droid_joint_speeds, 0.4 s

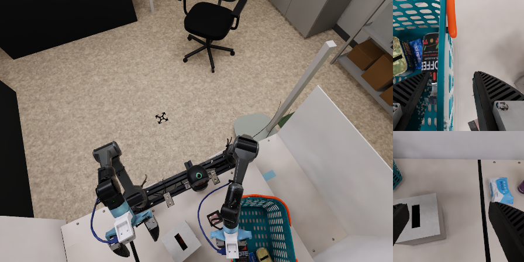R joints 1 41 -68 1 70 0, 210 -274 491, 78 4 -62, 4 -100 -1, 93. L joints -43 99 -85 18 53 -22, 374 32 321, 51 -12 -85, -43 -89 -13, 47. Camera 247 -72 1352, -38 18 -91, 43 90 0

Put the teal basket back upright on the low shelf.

[0.00, 0.00, 0.00, 0.00, 0.00, 0.00, 0.00, 0.01, 0.05, 0.02, 0.01, -0.07, -0.01, 0.48]
